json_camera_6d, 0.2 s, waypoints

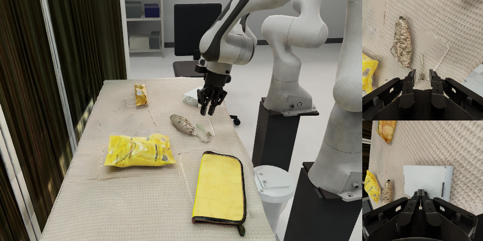R 115 -150 1429, -43 90 -5, 50 29 82, 1. L 101 -38 1186, -22 91 36, 81 -4 59, 30. Camera 641, 0 -87 -50
{"right": {"position": [0.115, -0.150, 1.429], "rotation": [-0.753, -0.325, 0.572, 0.498, 0.287, 0.818], "gripper": 0.001}, "left": {"position": [0.101, -0.038, 1.186], "rotation": [-0.546, -0.417, 0.727, 0.810, -0.039, 0.586], "gripper": 0.030}}

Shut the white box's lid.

{"right": {"position": [0.122, -0.167, 1.429], "rotation": [-0.754, -0.330, 0.567, 0.500, 0.271, 0.823], "gripper": 0.001}, "left": {"position": [0.094, -0.022, 1.191], "rotation": [-0.545, -0.417, 0.727, 0.810, -0.036, 0.586], "gripper": 0.030}}
